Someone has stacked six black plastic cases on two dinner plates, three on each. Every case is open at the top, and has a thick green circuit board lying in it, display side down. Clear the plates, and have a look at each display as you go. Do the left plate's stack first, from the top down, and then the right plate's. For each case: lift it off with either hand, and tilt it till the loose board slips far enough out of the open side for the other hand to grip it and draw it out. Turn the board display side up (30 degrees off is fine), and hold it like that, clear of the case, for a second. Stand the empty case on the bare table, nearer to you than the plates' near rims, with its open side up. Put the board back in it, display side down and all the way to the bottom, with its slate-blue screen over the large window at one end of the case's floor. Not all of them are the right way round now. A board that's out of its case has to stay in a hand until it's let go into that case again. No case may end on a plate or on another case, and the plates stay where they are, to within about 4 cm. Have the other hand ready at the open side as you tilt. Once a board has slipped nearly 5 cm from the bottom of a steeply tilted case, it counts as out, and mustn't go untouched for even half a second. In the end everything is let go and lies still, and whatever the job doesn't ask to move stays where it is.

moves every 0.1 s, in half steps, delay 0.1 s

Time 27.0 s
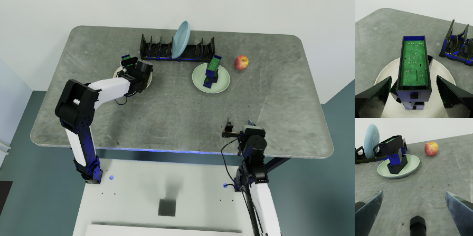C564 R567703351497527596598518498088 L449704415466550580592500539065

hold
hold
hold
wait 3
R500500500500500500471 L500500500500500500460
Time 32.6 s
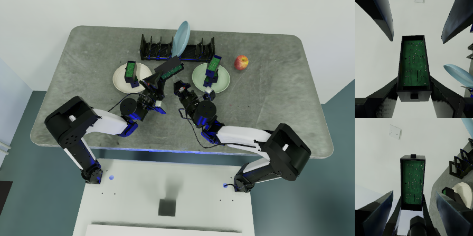C564 R502667373454491588528593524060 L490667381552471580530594515040

hold
hold
R495498507
R490496514
R488498514
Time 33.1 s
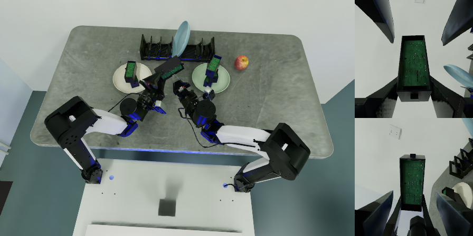C564 R501667374454491588528593524060 L490666381552471580530594515040

R494500509
R493498507 L500500500514492520490
R492496510 L500500500525484538490
R492498512498498500500 L500500500532480551490
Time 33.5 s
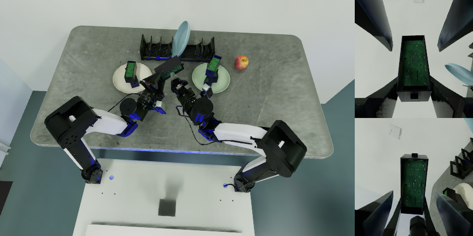C564 R499666376454491588528593524060 L490666381552470580524595520040

R492500512 L500502500532478553490
R493500507 L500504502546470573490
R496502503 L500502502558464593490
L498502502543474567490
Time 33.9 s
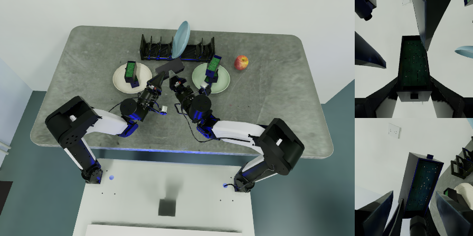C564 R498666378454492588528593523060 L491666381552471580484589543040

L496502503520486533490
L498502502506496509490
L500504502
L500506502475514466490
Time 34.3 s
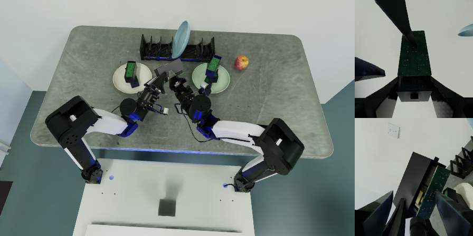C564 R498666378453493588528593523060 L490666381551470580463577552040

L500506502452528428490
L504504499437538404490
L506502497434542396490
L507502495456530431490
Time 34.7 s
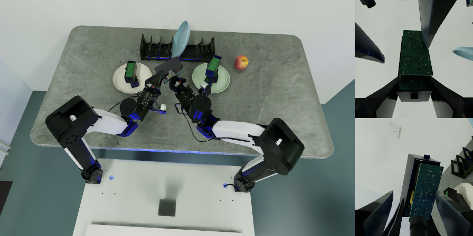C564 R498666378453492588528593523060 L489666382550471581506595530040

L506500497480516467490
L500500500494504491490
hold
hold
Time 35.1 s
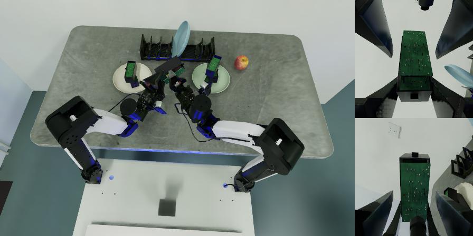C564 R498666378453492588528593523060 L490666381552470580529594516040

hold
R500500500500500500460
R500500500500500500460
R500500500500500500460
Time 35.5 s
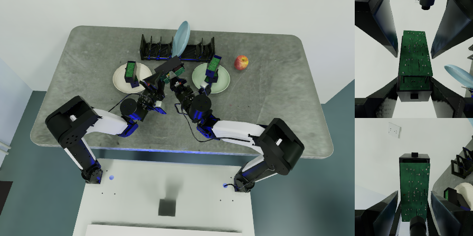C564 R498666378453492588528593523040 L490666381552470580530594516040

R500500500500500500466
R500500500500500500466
R500500500500500500466
R506500489
R512500477
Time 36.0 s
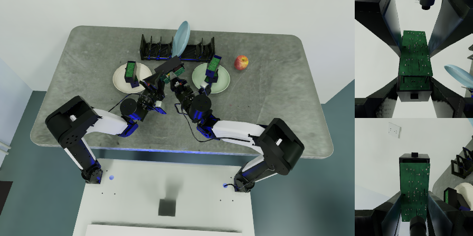C564 R498666377453492588528593523034 L490666381552470580530594516040

R521502459
R527502446
R525476450507498507490
R523448461513498514490
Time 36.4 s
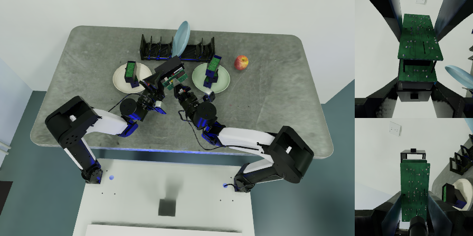C564 R501666370452492587527593524034 L490666381552469580530594516040

R520424466520496521490 L527518493487504496490
R518420466522494522490 L554530484474510491490
R516422466522492520490 L569542477467512488490
R516422464524490520490 L567546479465510486490
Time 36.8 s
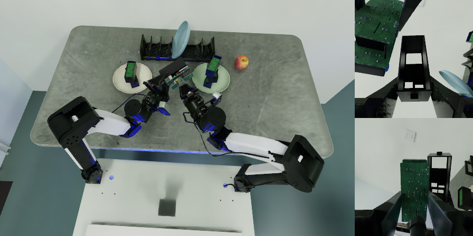C564 R505655364452478585516593533034 L496668379554474580536593507040

R519424462524490520490 L565546480463508485490
R521424459524490520490 L565544480463508485490
R523424459524492520490 L565548478463508485490
R524428457524492518490 L565550478463508485490
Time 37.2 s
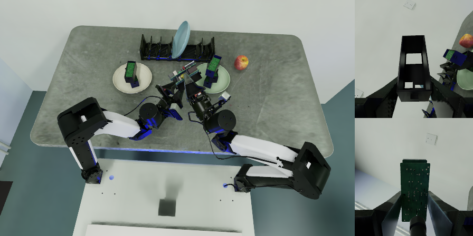C564 R509642358451462578503589545034 L509675375556486582545588485040

R526432456524492518490 L565550478461506485490
R528432454526492518490 L563548478461504485490
R528434452525492516490 L563552478461504485490
R529436450525492516490 L563554478459502485490
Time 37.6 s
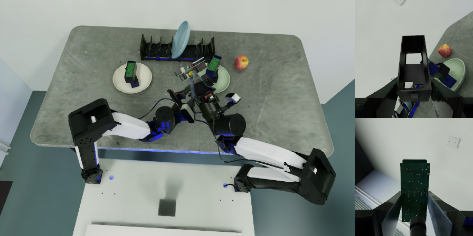C564 R514631351454446570491582557034 L521682371558498581553576464040

R533440447525492516490 L563556476459500485490
R533444447527492515490 L561556476457500486490
R535446447527492515490 L557560477457498486490
R534448445527492513490 L555560478457496486490
